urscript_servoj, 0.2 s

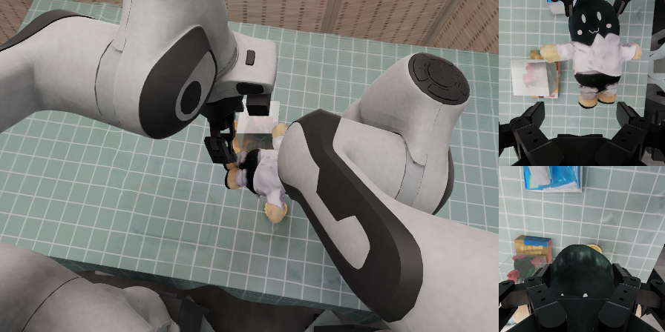R joints 0 -33 33 -165 42 137 36, 301 -56 184, 3 22 -98, -99 -13 -6, 69. L joints -19 -38 -3 -159 -13 124 28, 315 96 268, 1 -16 -99, -100 -5 0, 85. Camera 28 23 827, 38 6 -92, 16 -99 0
servoj([-0.0043, -0.5725, 0.5694, -2.8793, 0.7296, 2.3885, 0.6227]) # right
rq_move(48) # right
servoj([-0.3237, -0.6612, -0.0554, -2.7668, -0.2213, 2.1654, 0.4914]) # left
rq_move(1) # left

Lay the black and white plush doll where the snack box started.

servoj([-0.0258, -0.6127, 0.5808, -2.8742, 0.7194, 2.3685, 0.7015]) # right
rq_move(167) # right
servoj([-0.3432, -0.7024, -0.0345, -2.7890, -0.2572, 2.1529, 0.5114]) # left
rq_move(0) # left
